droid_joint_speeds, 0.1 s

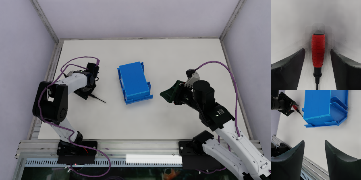R joints 30 38 38 -23 -10 42, 200 -129 224, 70 60 -38, 25 -71 -66, 36. L joints -13 98 55 -37 -33 -72, 317 302 18, 26 50 -82, 89 -46 -1, 45. Camera -177 -11 942, 48 2 -88, 1 -100 -2

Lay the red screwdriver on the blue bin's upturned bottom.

[-0.03, -0.10, -0.16, 0.16, -0.08, -0.02, 0.59, 0.00, 0.00, 0.00, 0.00, 0.00, 0.00, 0.50]
